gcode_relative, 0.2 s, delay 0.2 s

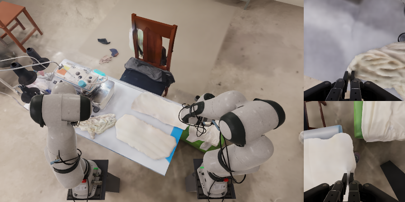R 345 -300 57, 6 11 -99, -54 -83 -12, 9. L 325 548 27, -1 -3 -100, -6 -100 3, 9. Camera -145 -40 1288, 46 1 -89, -1 -100 -2

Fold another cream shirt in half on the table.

T1 G91 G1 X0.4 Y-0.7 Z0.2 A-0.1 B-0.2 C-0.1 S0.1
T2 G91 G1 X-0.2 Y-0.3 Z-0.2 A0.0 B0.1 C-0.3 S0.1
